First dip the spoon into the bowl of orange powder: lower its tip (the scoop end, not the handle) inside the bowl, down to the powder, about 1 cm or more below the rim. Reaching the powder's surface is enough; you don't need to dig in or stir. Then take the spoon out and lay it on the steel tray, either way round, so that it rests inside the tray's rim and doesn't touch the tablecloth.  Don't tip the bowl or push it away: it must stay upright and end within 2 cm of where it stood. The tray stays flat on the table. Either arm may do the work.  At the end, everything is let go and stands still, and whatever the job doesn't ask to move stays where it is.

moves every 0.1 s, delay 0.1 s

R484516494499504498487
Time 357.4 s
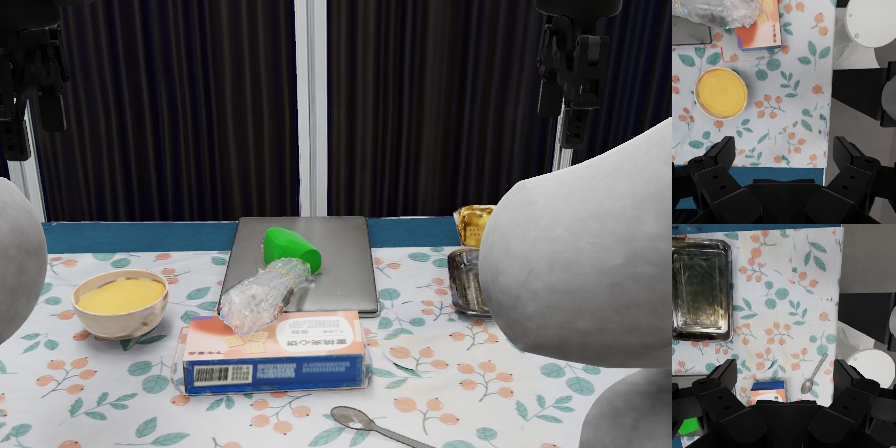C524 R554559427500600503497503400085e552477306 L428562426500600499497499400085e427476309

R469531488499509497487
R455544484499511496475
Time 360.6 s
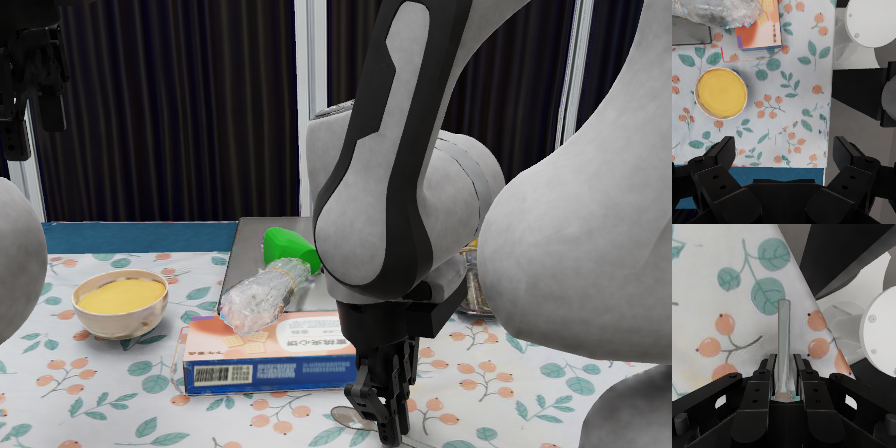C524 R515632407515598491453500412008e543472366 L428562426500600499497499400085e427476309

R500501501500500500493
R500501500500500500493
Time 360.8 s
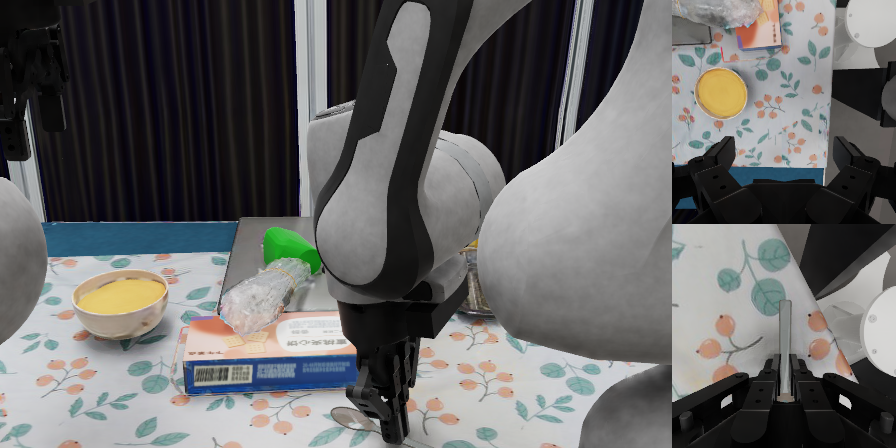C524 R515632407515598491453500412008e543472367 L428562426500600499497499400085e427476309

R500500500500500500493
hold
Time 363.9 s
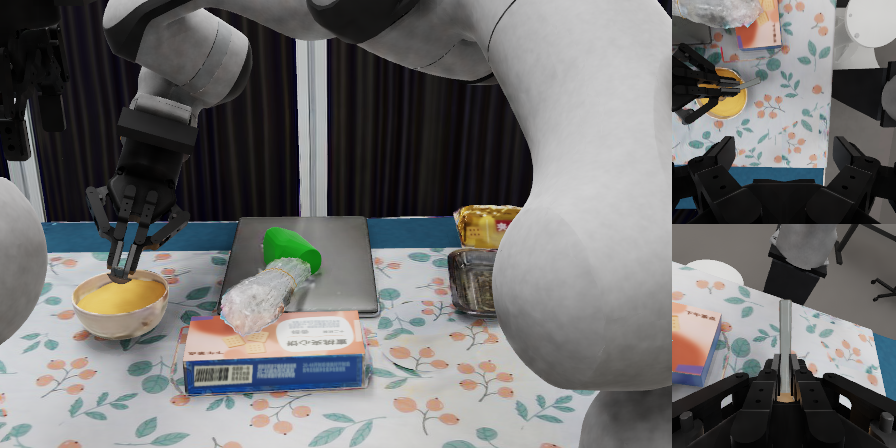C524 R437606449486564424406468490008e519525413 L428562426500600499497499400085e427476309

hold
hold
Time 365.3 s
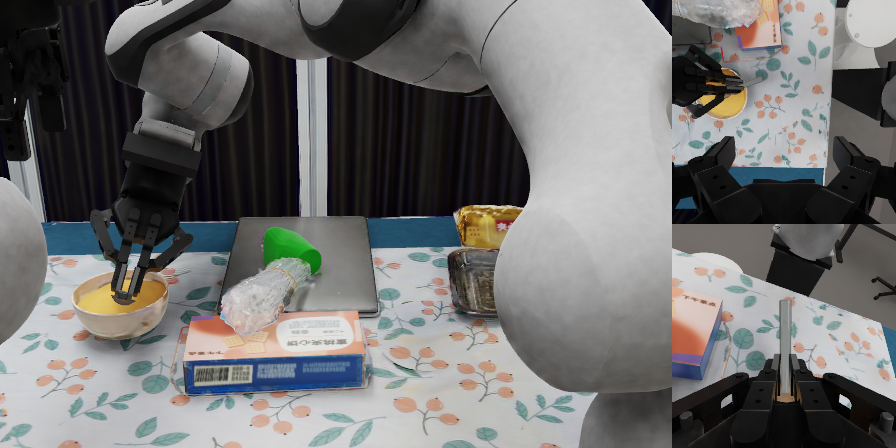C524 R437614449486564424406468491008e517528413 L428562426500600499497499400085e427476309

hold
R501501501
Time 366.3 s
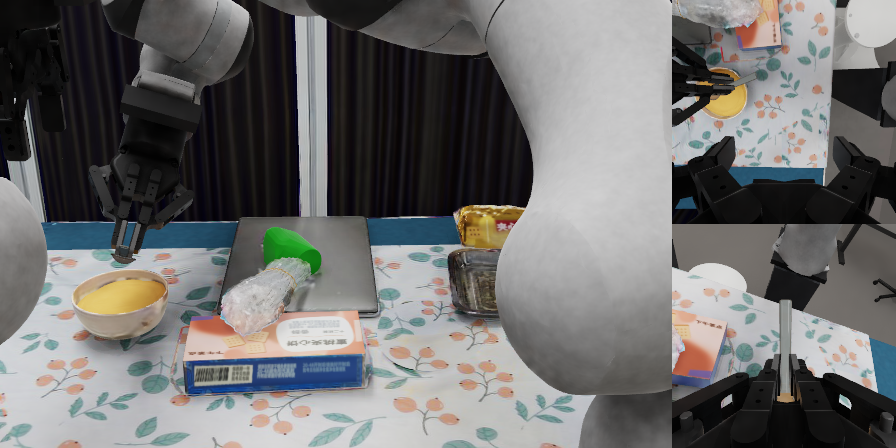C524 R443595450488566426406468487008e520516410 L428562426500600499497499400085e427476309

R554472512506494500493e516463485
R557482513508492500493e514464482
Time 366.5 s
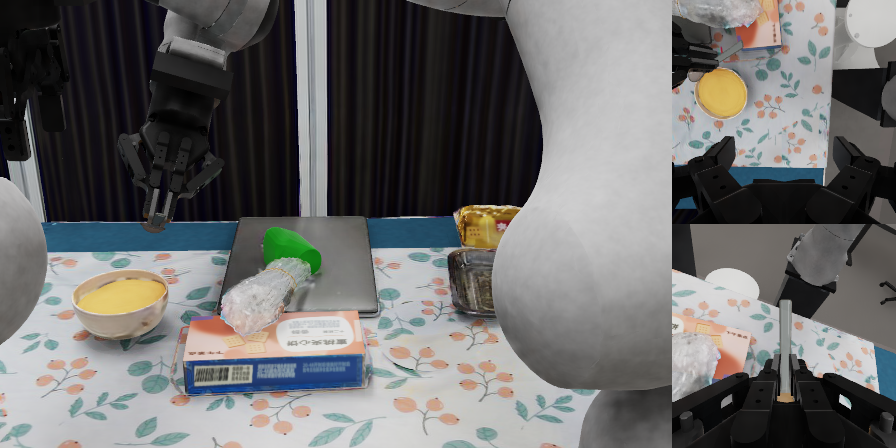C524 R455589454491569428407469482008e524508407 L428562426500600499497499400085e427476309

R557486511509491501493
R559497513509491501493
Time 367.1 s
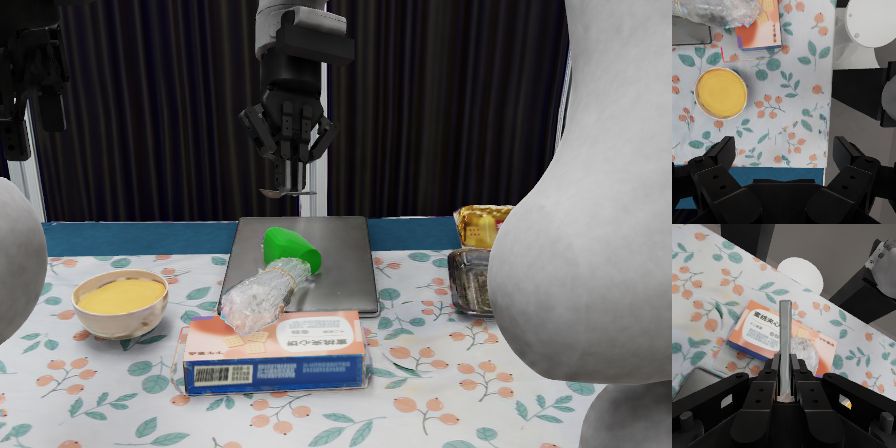C524 R492586463503583444414474456008e536491397 L428562426500600499497499400085e427476309

R560509515511489501492
R560512514512489501492
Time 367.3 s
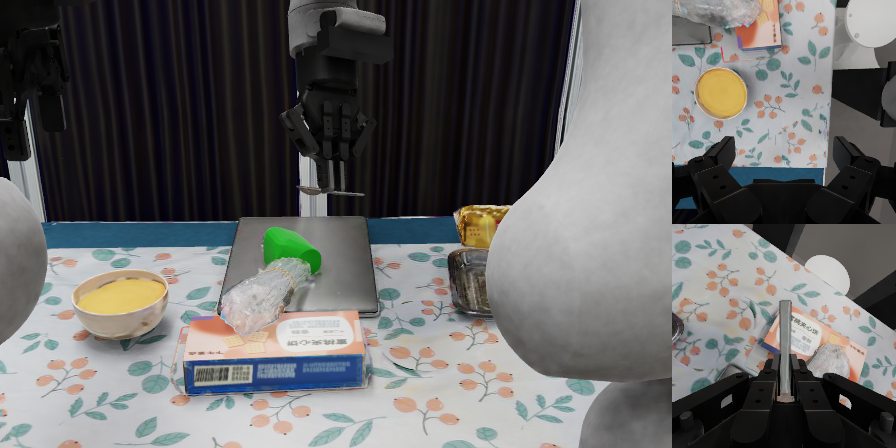C524 R505588466507587452419477447008e539487393 L428562426500600499497499400085e427476309

R560513513512489501492
R558516513511489501492
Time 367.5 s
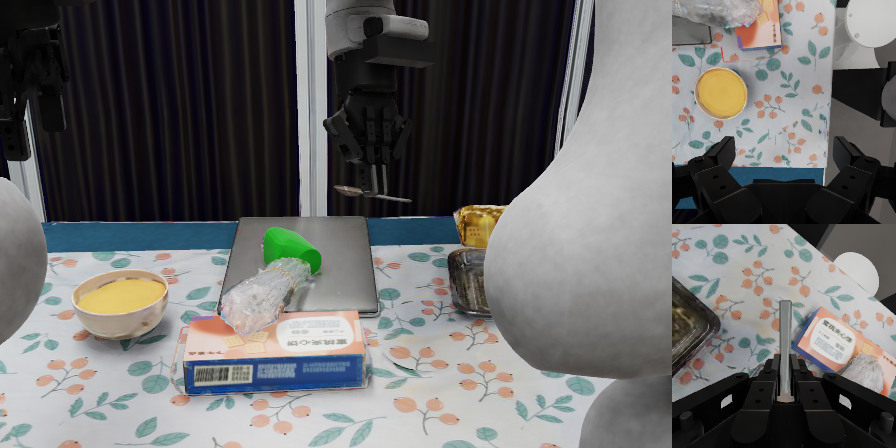C524 R518590469510591460424481438008e542484389 L428562426500600499497499400085e427476309

R558519514511490501492
R557521515510490500492
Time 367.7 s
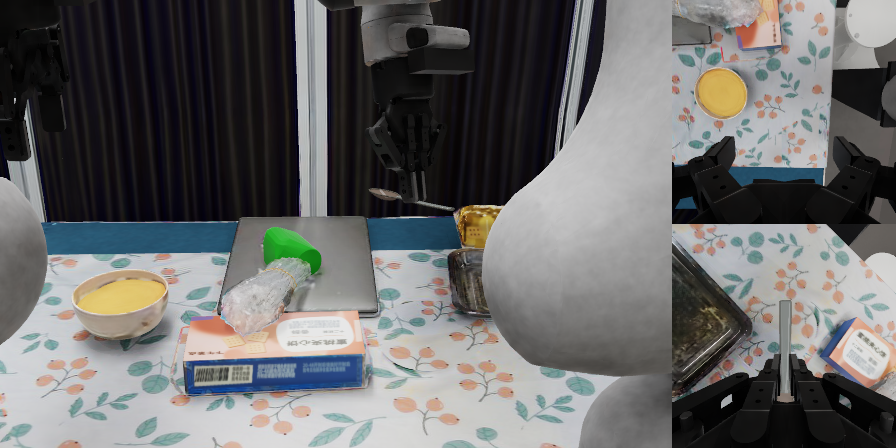C524 R530594472512594468429486431008e546482387 L428562426500600499497499400085e427476309

R556522513510490500492
R555523513509491501492
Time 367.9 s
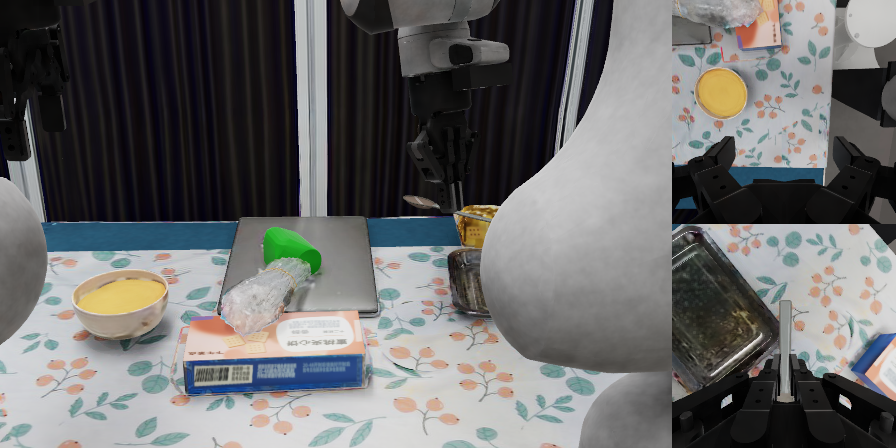C524 R542599475514596476434491425008e548481386 L428562426500600499497499400085e427476309

R555524514509492501492
R554529513507493500492
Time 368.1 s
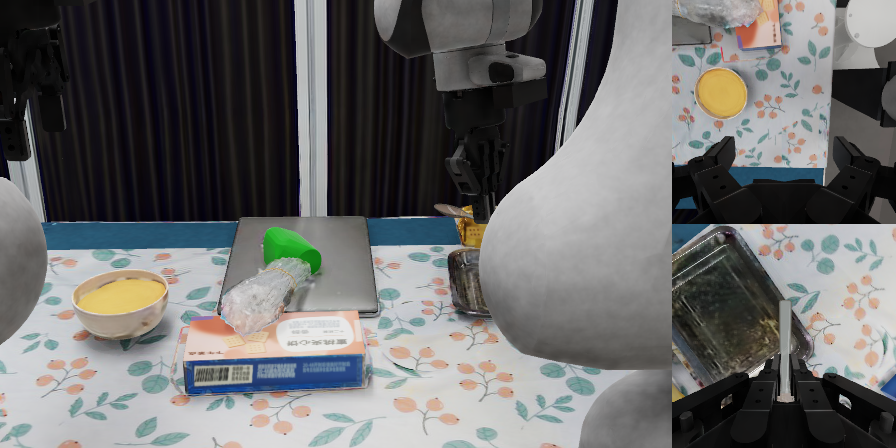C524 R555604478514598483439495421008e551481386 L428562426500600499497499400085e427476309

R549534514506494500492
R537542511504497500492
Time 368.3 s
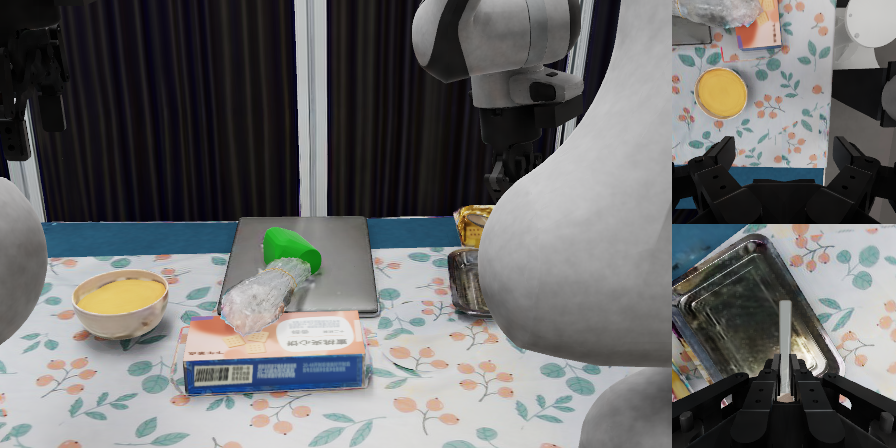C524 R565611480514598488442498418008e554483389 L428562426500600499497499400085e427476309

R528545509
R512537506
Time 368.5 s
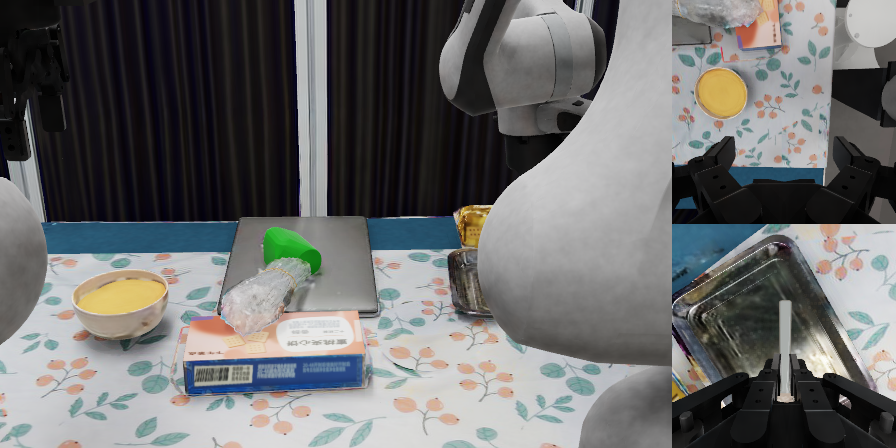C524 R572621481514598489443500418008e556487394 L428562426500600499497499400085e427476309

R504527505
R501514503
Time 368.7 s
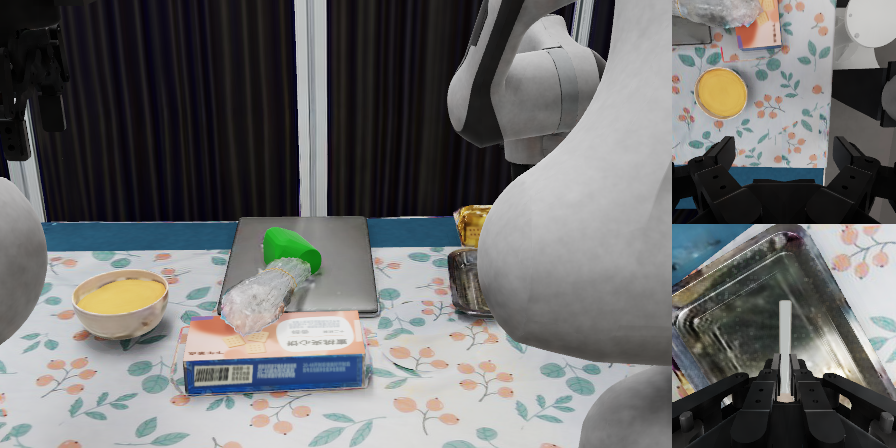C524 R572628482514598489443499418008e557490398 L428562426500600499497499400085e427476309

R501510501
R501507501500499500524
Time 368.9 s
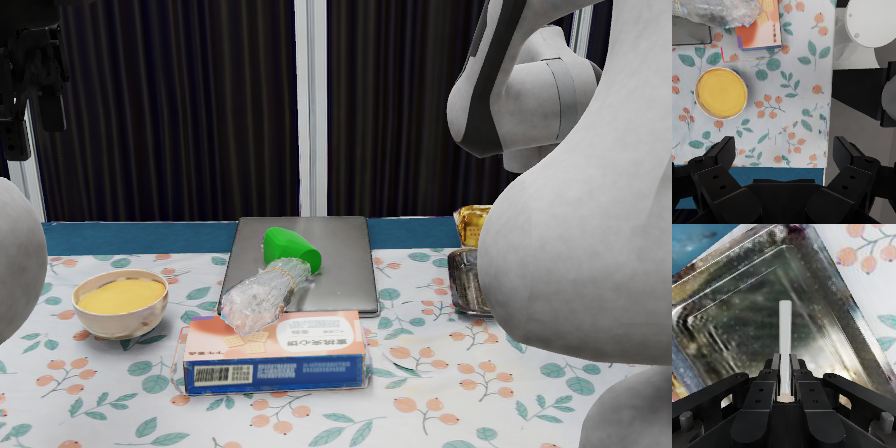C524 R572630482514598490443499418008e557491399 L428562426500600499497499400085e427476309

R501504502500499500524
R501501502500500500523
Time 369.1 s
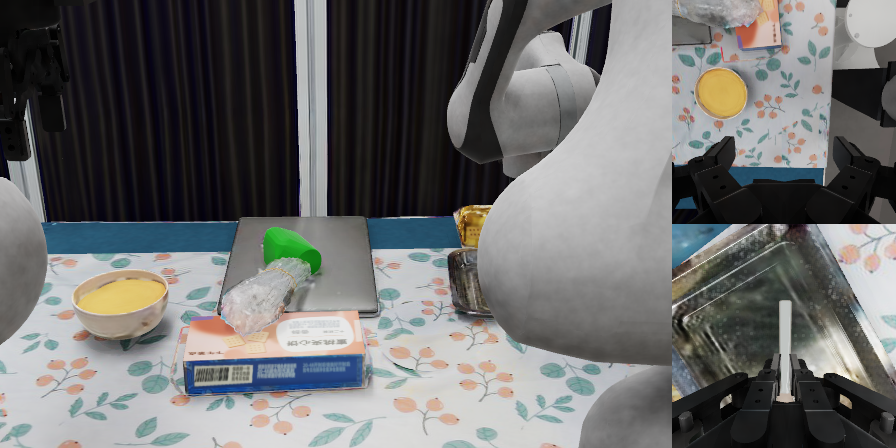C524 R572631482514598490443499418017e557492400 L428562426500600499497499400085e427476309

R501500502500500500515
R501500501500500500506
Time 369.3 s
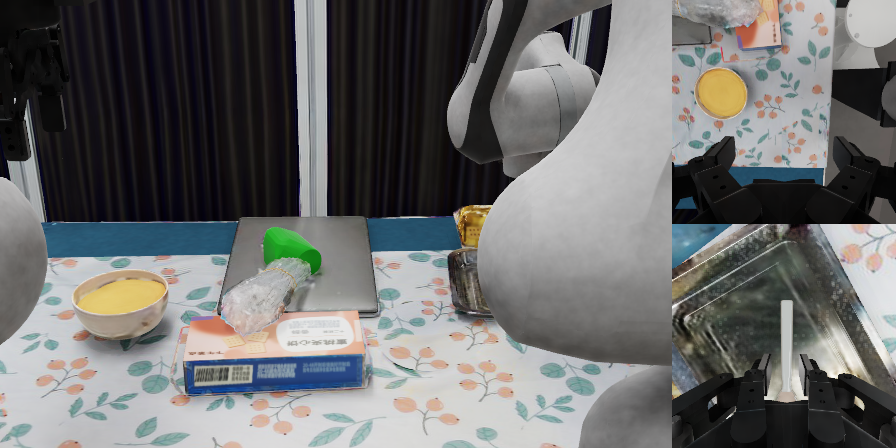C524 R572631482514598490443499418032e557492400 L428562426500600499497499400085e427476309

hold
hold
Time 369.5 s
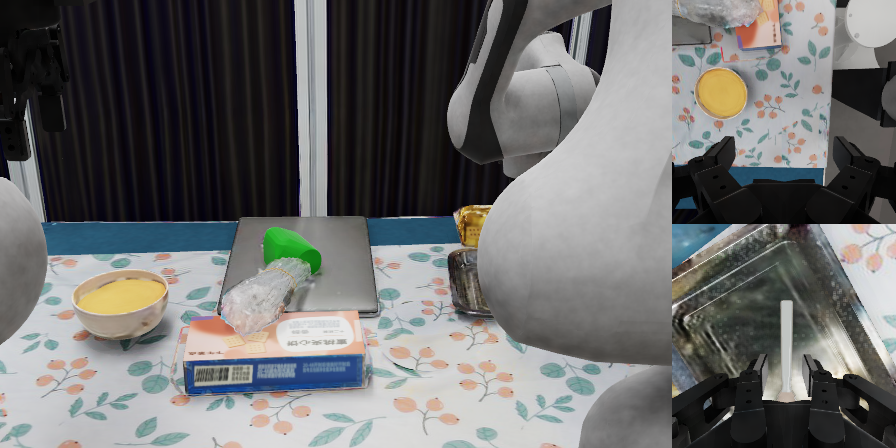C524 R572631482514598490443500418032e557492400 L428562426500600499497499400085e427476309

hold
R500488500
R500475500
R500456499
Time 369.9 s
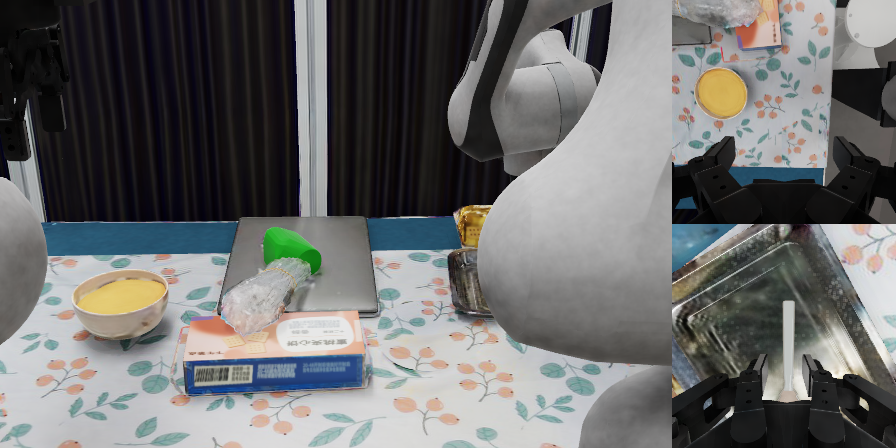C524 R573627483514598490443500418032e557490398 L428562426500600499497499400085e427476309

R499447498
R499453497
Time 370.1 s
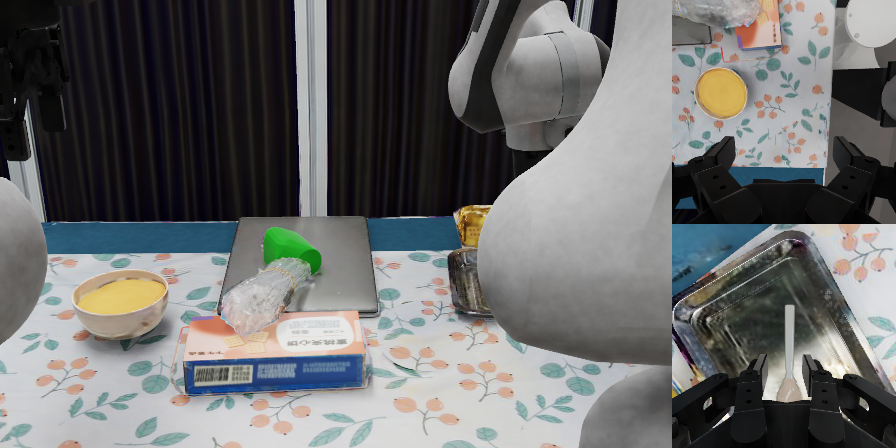C524 R573615483514598490443500418032e557486392 L428562426500600499497499400085e427476309

R499462498
R499484498
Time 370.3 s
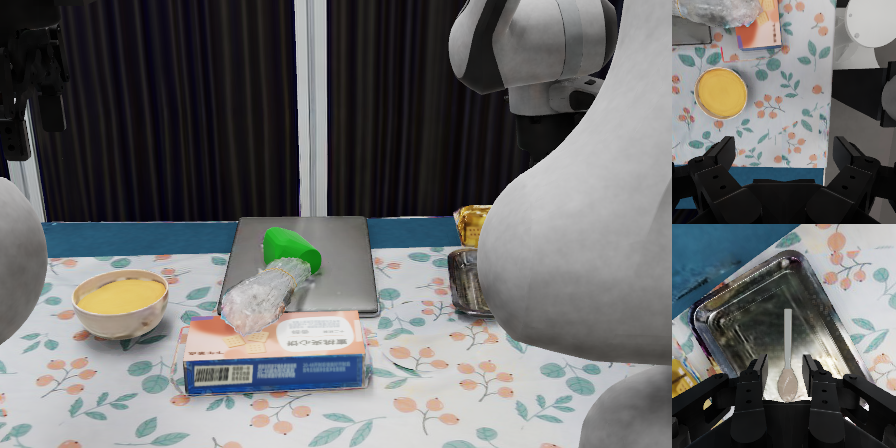C524 R573607483514598490443500418032e556483388 L428562426500600499497499400085e427476309

R499496499
R499503499
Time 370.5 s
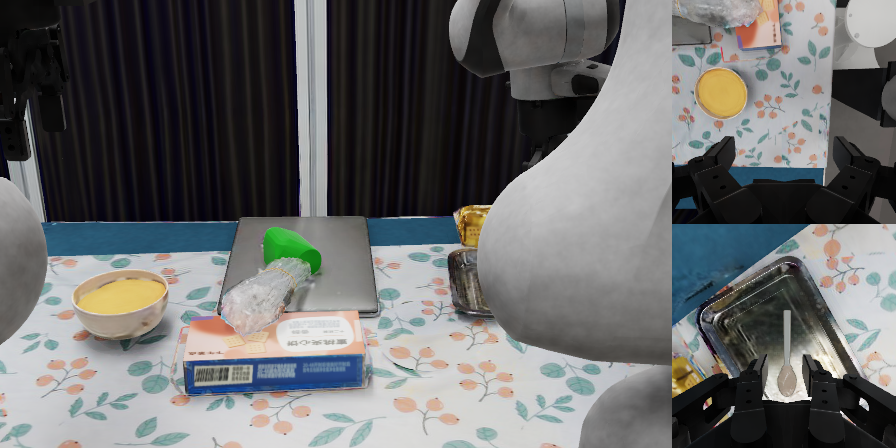C524 R573606482514598489443499418032e556482387 L428562426500600499497499400085e427476309

hold
hold
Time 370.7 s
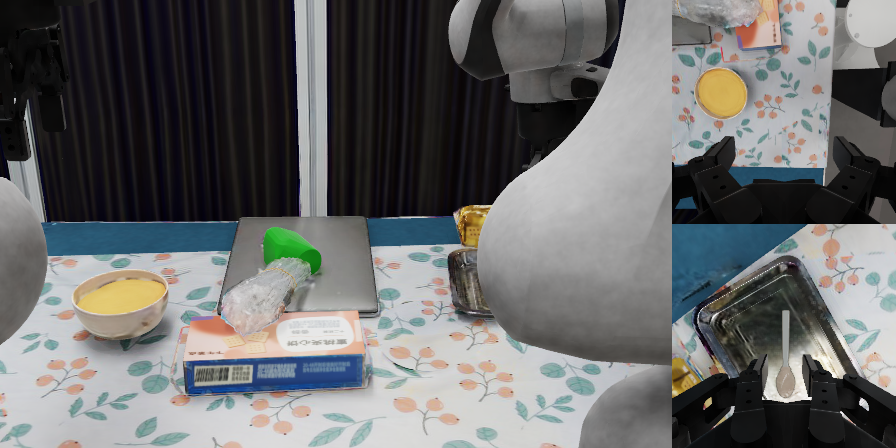C524 R572606483514598490443499418032e556482388 L428562426500600499497499400085e427476309

hold
hold
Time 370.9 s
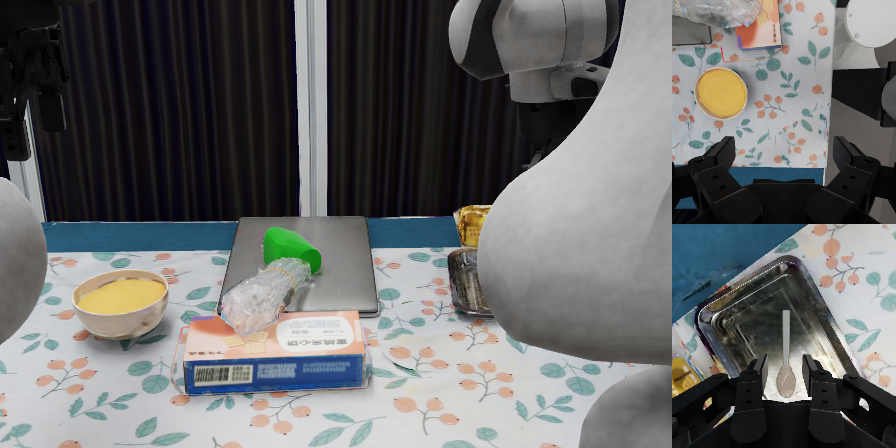C524 R572606483514598490443499418032e556482388 L428562426500600499497499400085e427476309

hold
hold
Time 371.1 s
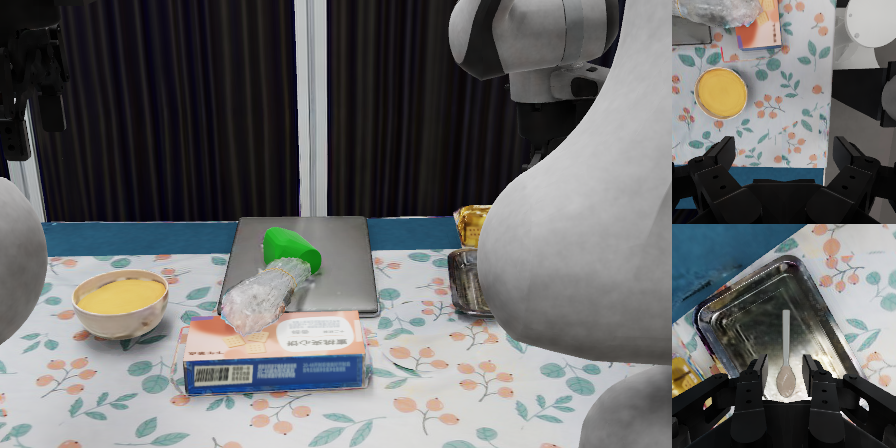C524 R572606483514598490443499418032e556482388 L428562426500600499497499400085e427476309

hold
hold
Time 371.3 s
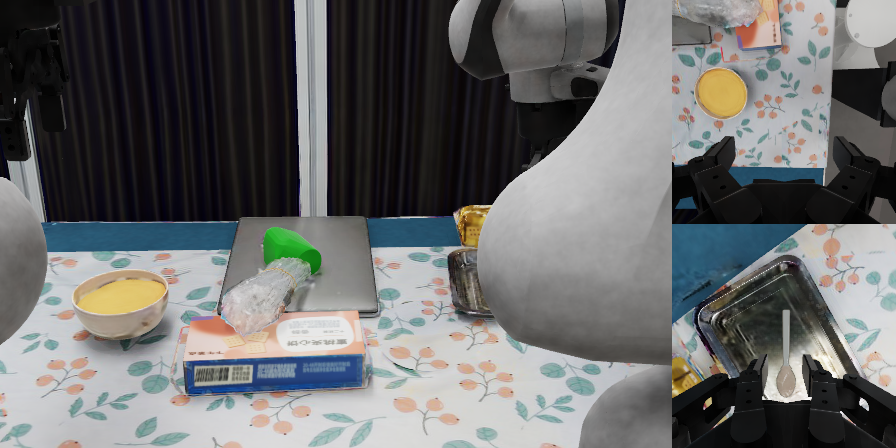C524 R572606483514598490443499418032e556482388 L428562426500600499497499400085e427476309

hold
hold
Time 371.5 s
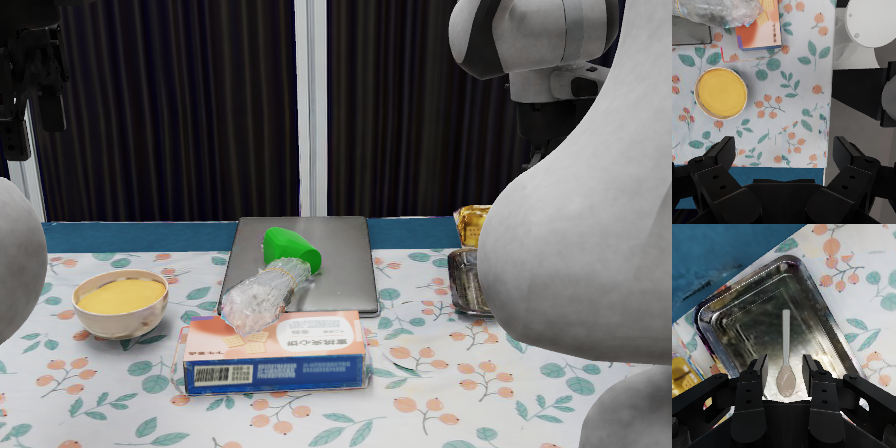C524 R572606483514598490443499418032e556482388 L428562426500600499497499400085e427476309

hold
hold
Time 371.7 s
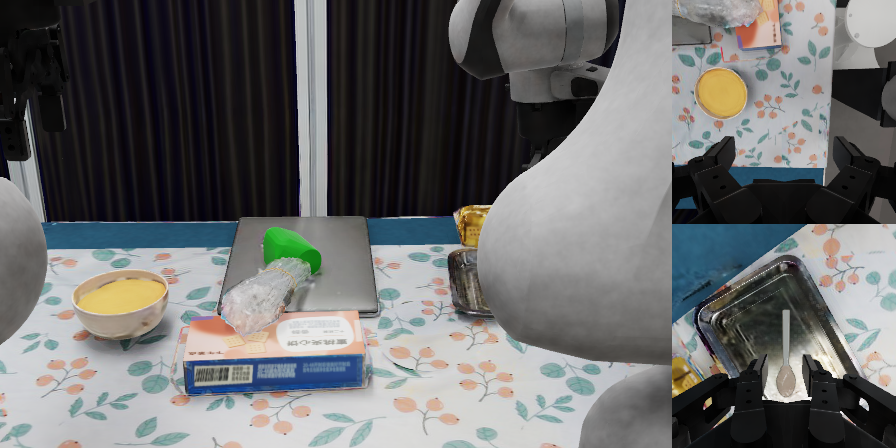C524 R572606483514598490443499418032e556482387 L428562426500600499497499400085e427476309

hold
hold
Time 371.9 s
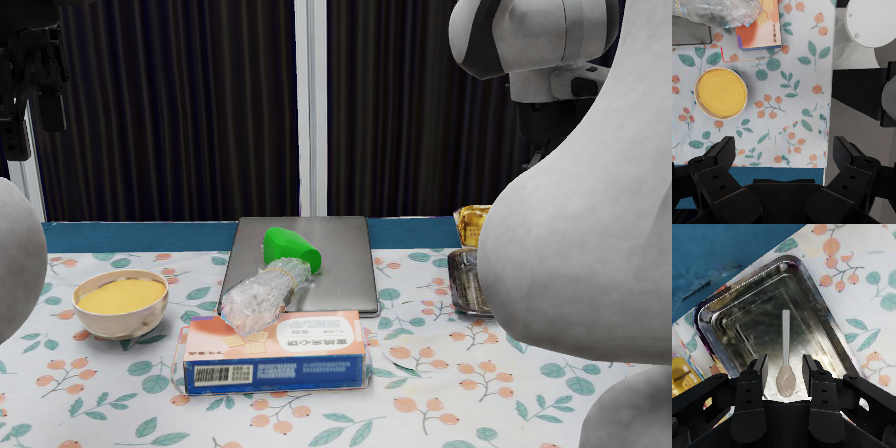C524 R572606483514598490443499418032e556482387 L428562426500600499497499400085e427476309

done
